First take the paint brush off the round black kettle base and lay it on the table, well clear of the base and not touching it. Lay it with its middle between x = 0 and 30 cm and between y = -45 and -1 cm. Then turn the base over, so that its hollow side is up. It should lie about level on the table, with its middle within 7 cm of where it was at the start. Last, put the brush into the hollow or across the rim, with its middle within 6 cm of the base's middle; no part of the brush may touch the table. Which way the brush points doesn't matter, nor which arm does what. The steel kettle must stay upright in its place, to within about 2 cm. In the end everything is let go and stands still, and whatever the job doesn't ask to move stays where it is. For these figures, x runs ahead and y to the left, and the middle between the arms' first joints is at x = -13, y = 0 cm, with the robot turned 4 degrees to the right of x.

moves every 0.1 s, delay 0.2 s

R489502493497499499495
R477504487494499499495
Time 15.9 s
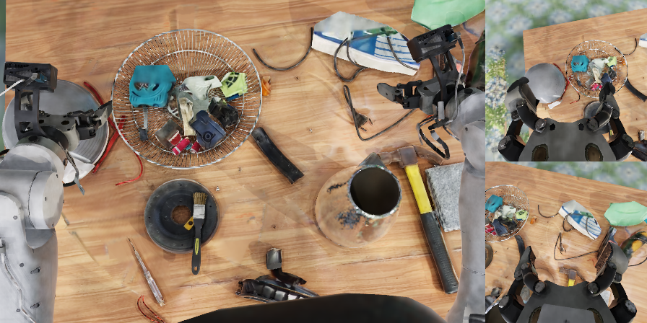C574 R580706350470560574593500538121e591692229 L431697334503559581600501496121e426688209

R467504483493498498488
R466504482492497498491
R466504482492497498494
R477501489495498499500
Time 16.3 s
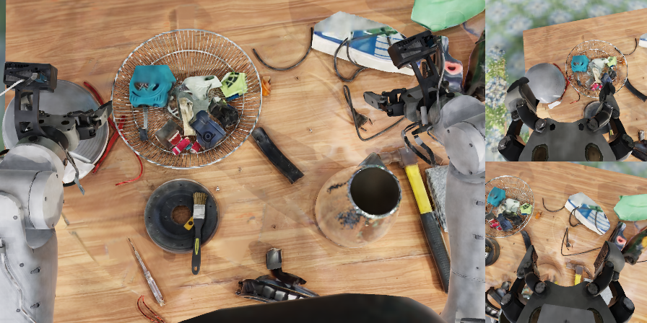C574 R571708344471568568592502539111e589693229 L431697334503559581600501496121e426688209

R476500489495498499491e506498501
R472503485493499499491e508497503
R466504482492497497494
R477502488495497498500
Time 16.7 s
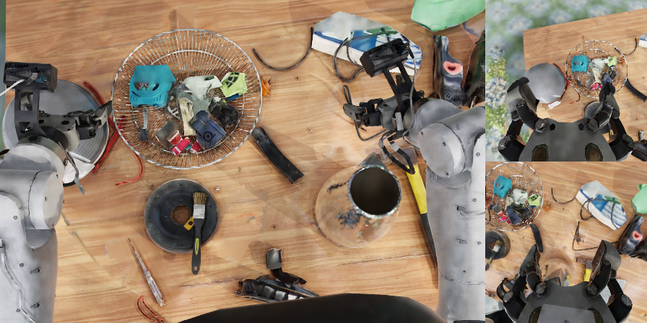C574 R561709338471574560592504540102e587693229 L431697334503559581600501496121e426688209

R476500489496498499491
R472502485493499499491e508495508
R464503482492497499494e510493511
R480502488495497497500
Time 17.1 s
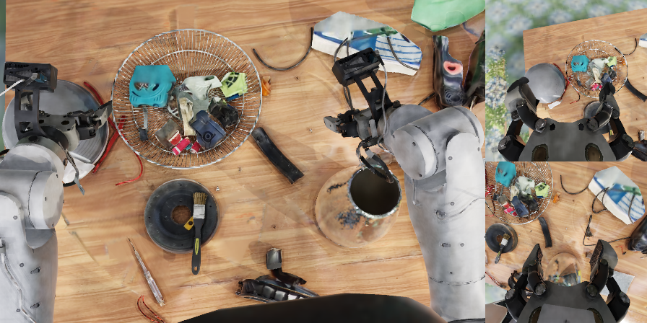C574 R550711332471580552591506541093e587692231 L431697334503559581600501496121e426688209

R478502488495498498491
R473503485493498498491e519486517
R467505481492497498494e526479524
R482504489496498497500
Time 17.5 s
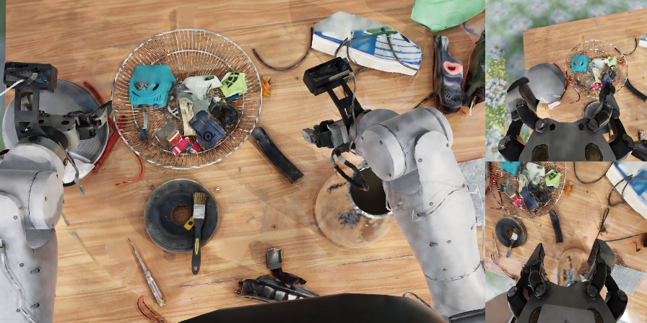C574 R540712326472586543590509542085e589690235 L431697334503559581600501496121e426688209

R482505488495497497491
R475507484493498498491e509481523
R471508481492497497494
R482505489495498497500
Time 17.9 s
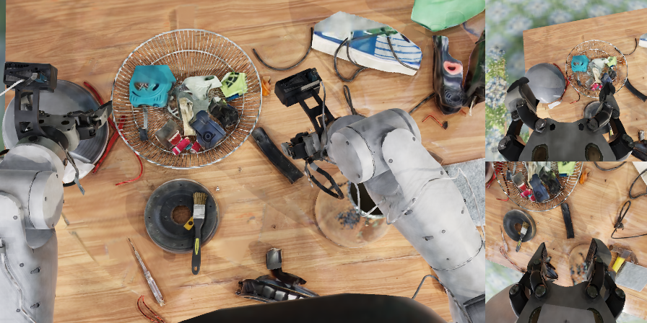C574 R530715319472590534589511544076e595684243 L431697334503559581600501496121e426688209

R480505487495500499493e499490514
R475508483494502500493e495492513
R472510480494501500495
R481507487496501500500
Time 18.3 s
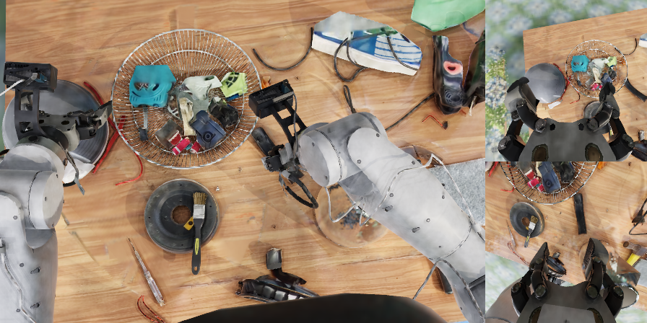C574 R520717312474593526589513543068e595679250 L431697334503559581600501496121e426688209

R481508486496502500494
R477511483495503501494e493495509
R471513477494502501500e491496509
R483509486497502500500
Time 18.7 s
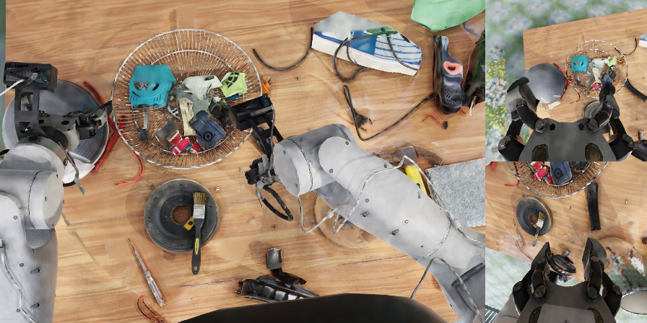C574 R511721306474595520591517539062e591679252 L431697334503559581600501496121e426688209

R482509485496502501493
R478513482495503501494e489501504
R473517476494503501500e486501504
R483511485496502500500
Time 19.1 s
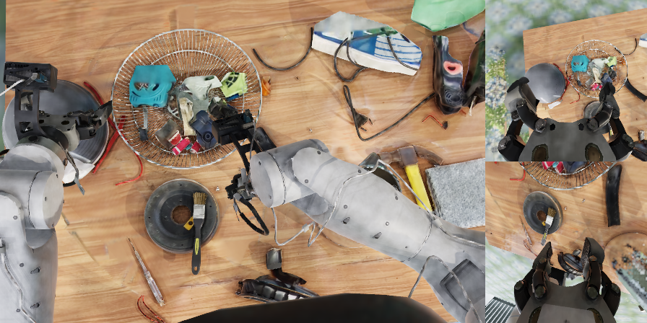C574 R503725299473595515592520534056e588678254 L431697334503559581600501496121e426688209

R483510485496502500493
R479513482495504501493
R474517476494503501500
R483512483495502501500e489503499
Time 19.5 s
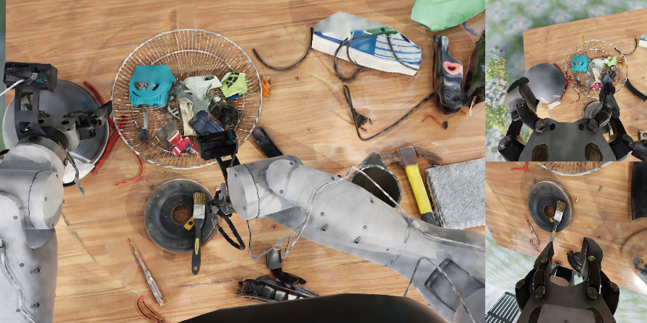C574 R495730292473596510593523528050e583679255 L431697334503559581600501496121e426688209

R483514484495503501494e488504498
R483517486495505500495
R481518481494504500500
R485514484495504501500
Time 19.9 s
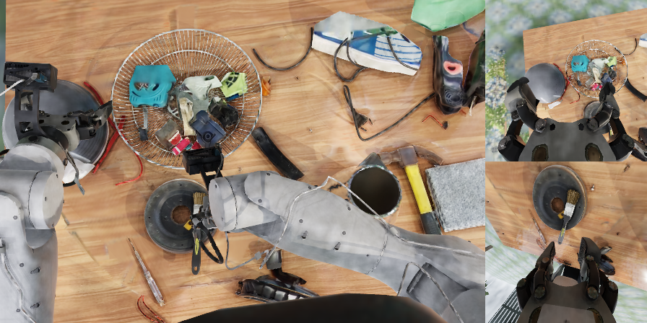C574 R487735285472596505594526522044e577682253 L431697334503559581600501496121e426688209

R489513490496505500500
R493514493497506499500
R494512493497506500500
R495510493497505500500
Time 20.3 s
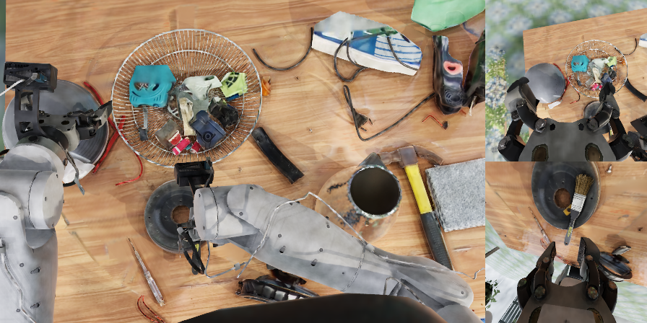C574 R482741280473596502595527515043e569688246 L431697334503559581600501496121e426688209

R496508495497504499500
R497507495497504500500
R497507496498504500500
R497508497498503499500
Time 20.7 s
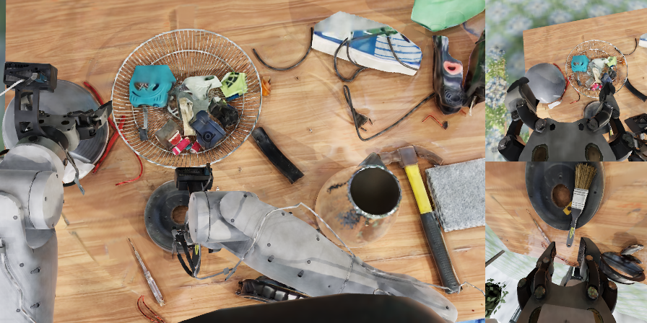C574 R480744278474596500596526509043e564691240 L431697334503559581600501496121e426688209

R497506496498503500500
R499503498
R500502498
hold
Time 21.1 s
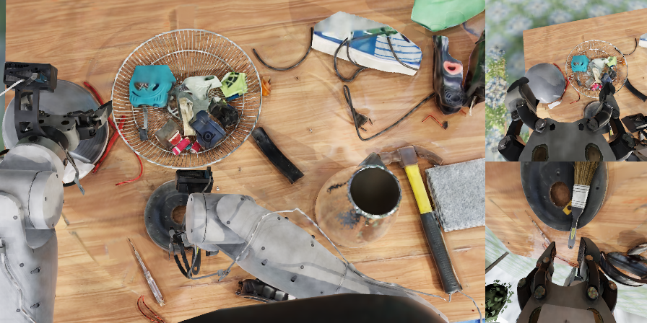C574 R479747277474597499597526503043e561692236 L431697334503559581600501496121e426688209

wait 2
R500509491500504497500
R500518482500508495500
R497524477497506492495
R499525484497503490495
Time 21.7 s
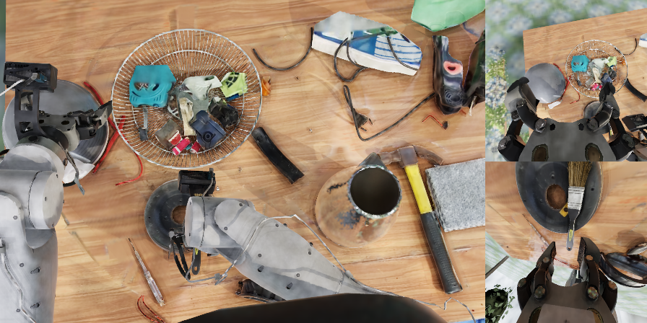C574 R480749276477597502597523499043e559693233 L431697334503559581600501496121e426688209

R498517493498501494495
R499511496
R500506500500500500463e490500489
R500502499500500500463e491500489
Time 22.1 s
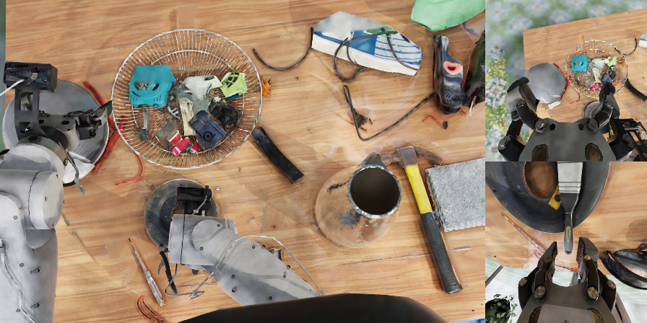C574 R479757271487599501599513495037e550694225 L431697334503559581600501496121e426688209

R499501496499501500477
R500501498499500500484
R500501499499500500484
R500501499499500500484
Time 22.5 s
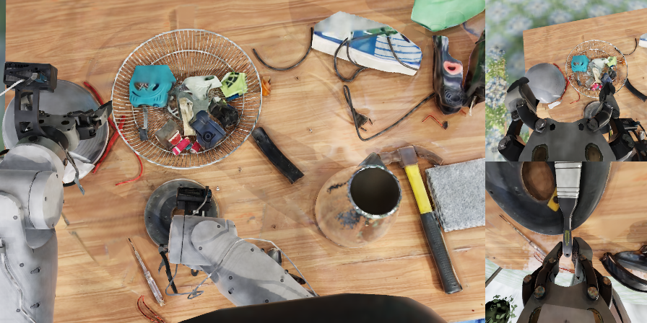C574 R479758272487599501599513495017e548694222 L431697334503559581600501496121e426688209

R500490499500500504490
R500479499500500509490
R500473502501500511490
R500473502502500511490e511505488
R500484501501500507490e505503491
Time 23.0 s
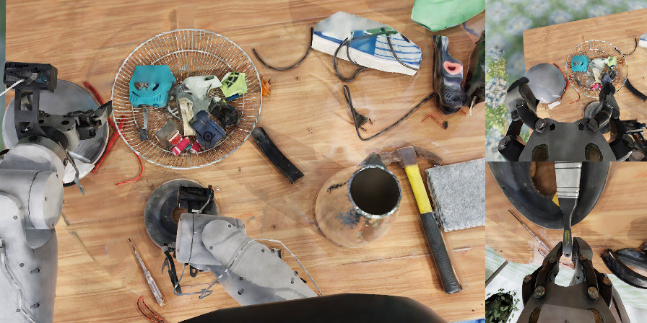C574 R479753271479598500598521495017e551695220 L431697334503559581600501496121e426688209

R500495500
hold
hold
hold
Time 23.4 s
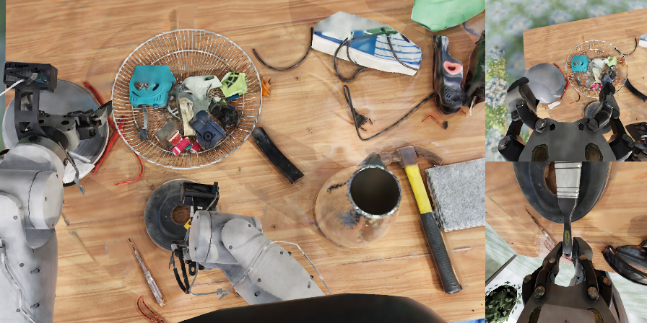C574 R479748271472596501596528495017e554696219 L431697334503559581600501496121e426688209

R510500504500499499490
R521500508500498497490
R533501517503497495490
R535500519503496495490e536493529
R530500514501496496490
R531500516502496496490
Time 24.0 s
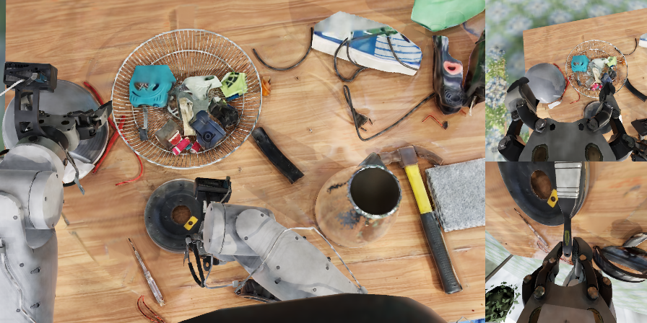C574 R487748274475597499597525497017e565696228 L431697334503559581600501496121e426688209

R532500515501496496490
R531501514501497496490
R528509514502497494490
R524516510501497492490
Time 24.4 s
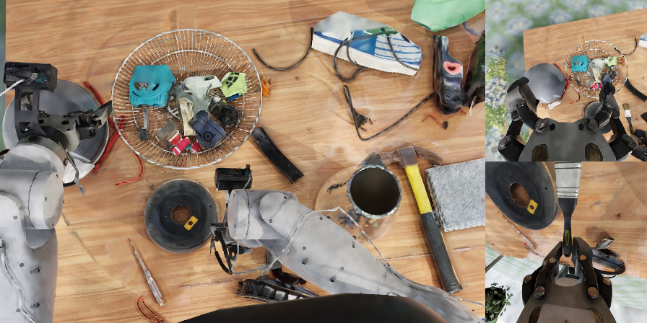C574 R500749279480598499598520503017e576693236 L431697334503559581600501496121e426688209

R522518508500498492490
R513517507501499493490
R506517504501500494490
R501515501500499496490e495498507
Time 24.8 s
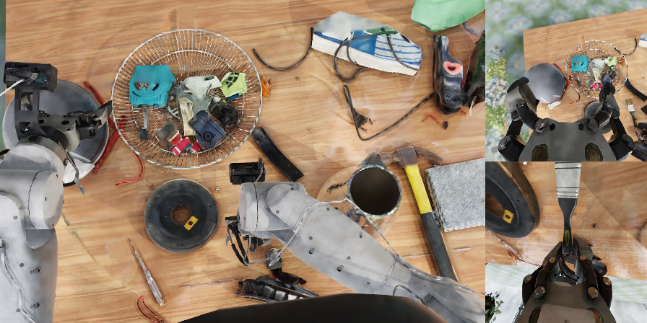C574 R509755283489599499599511506017e579691239 L431697334503559581600501496121e426688209

R501512501500500496490e496497507
R502509502501500496490
R501507502501500497490
R500507502
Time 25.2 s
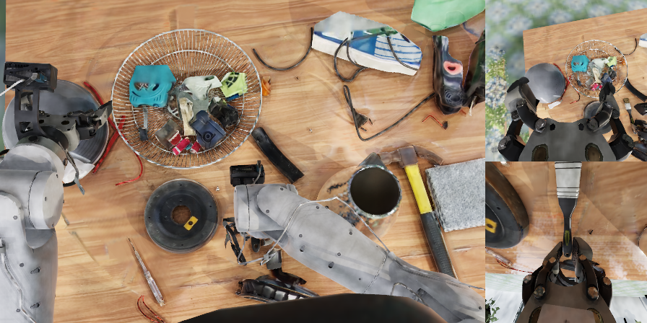C574 R510760283496600499600505506017e577690240 L431697334503559581600501496121e426688209

R501507502501500498490
R501507501500499497490
R500505500
R499502501
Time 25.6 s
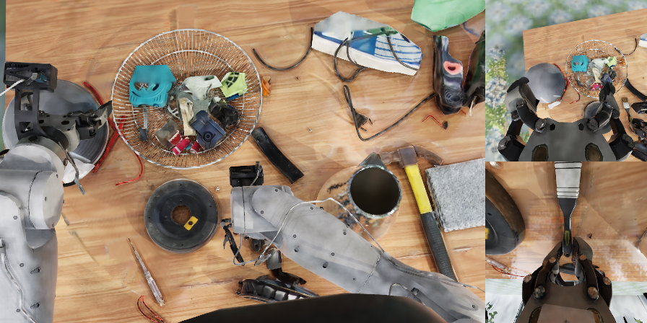C574 R510763284499600500600501506017e576690241 L431697334503559581600501496121e426688209

hold
hold
hold
hold
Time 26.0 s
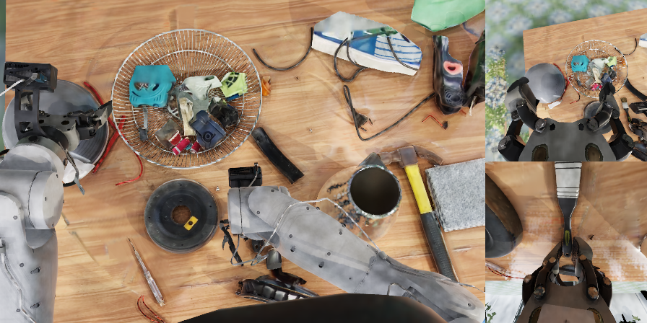C574 R510764284500600499600500507017e575690241 L431697334503559581600501496121e426688209

R500499501501500500522
R500499501501500500522
R500499500500500500518
R501498500
R500487500500500503500
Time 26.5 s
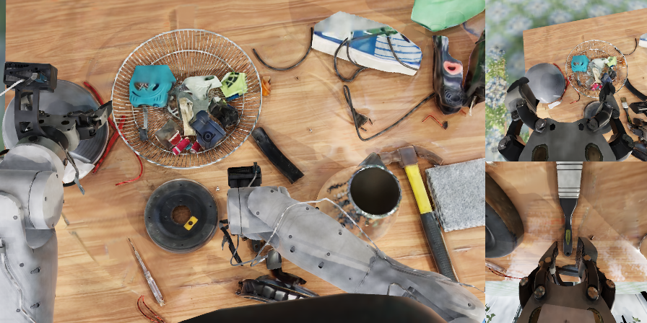C574 R510764284500600500600500507036e575690241 L431697334503559581600501496121e426688209

R500477501500500506500
R495465503500501512500
R491458504499501515500
R483467510501495508515
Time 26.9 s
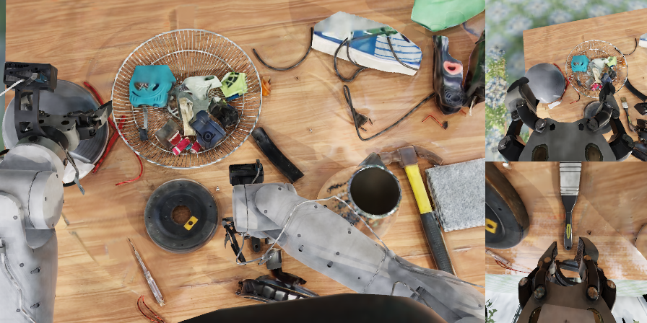C574 R510758284494600500600506507037e577690242 L431697334503559581600501496121e426688209

R476479516503490499515
R480488511503492497509
R480493514503492496517
R475499515503491495516
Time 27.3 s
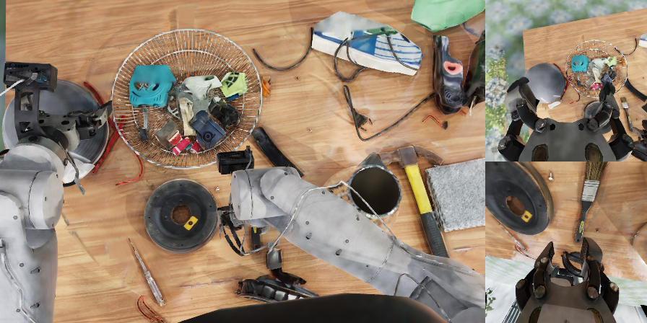C574 R503747288486599500598514515051e577686247 L431697334503559581600501496121e426688209

R471497516503491495510
R472500516503490495518e467481521
R474503516503490495516e467480519
R479503515504491495510
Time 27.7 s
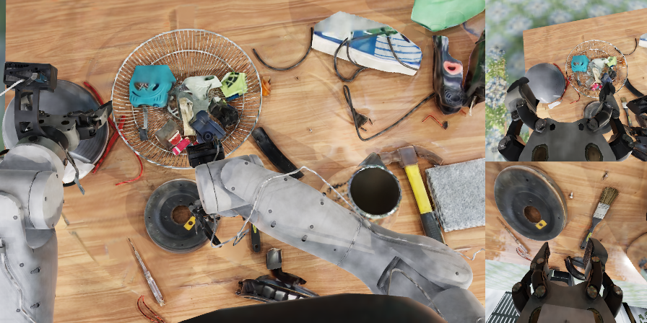C574 R493746293492600502596507527070e566681254 L431697334503559581600501496121e426688209

R485507510502494497500
R490511506501496498500
R494511504500497499500
R494509502
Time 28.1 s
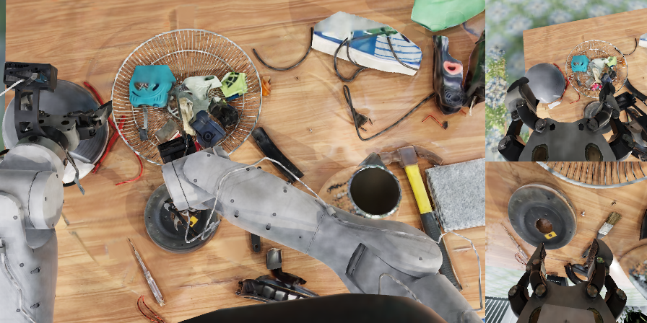C574 R485748298497600506592501538083e556676258 L431697334503559581600501496121e426688209

R495507502500499500500e495494504
R496506501500498500500e496494505
R498505504
R496506502501498500500
